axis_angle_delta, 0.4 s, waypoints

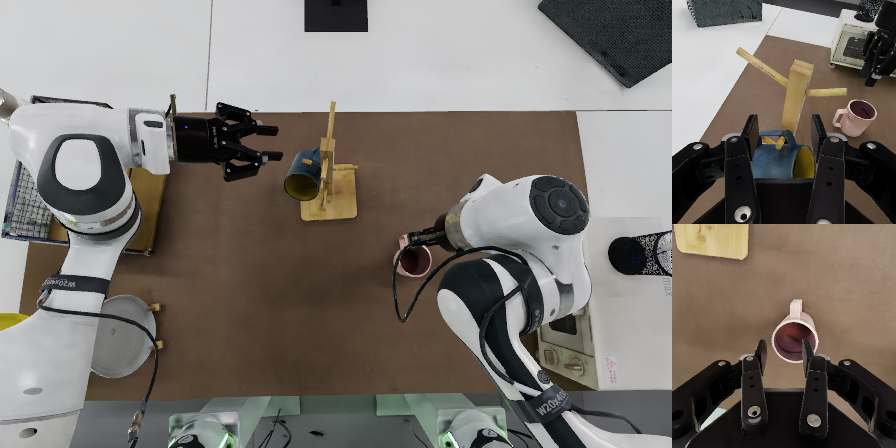R 545 -187 211, 0 16 -99, 16 -98 -16, 41. L 711 115 338, 14 -90 -41, -97 -20 11, 48. Camera 479 12 882, 15 -1 -99, -2 -100 1

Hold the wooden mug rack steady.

right position: 3.1 4.0 3.0; rotation: 0.40 -0.46 0.79 15.3; gripper: 4.1
left position: -3.5 0.6 -0.5; rotation: 0.30 0.36 0.88 14.9; gripper: 4.0
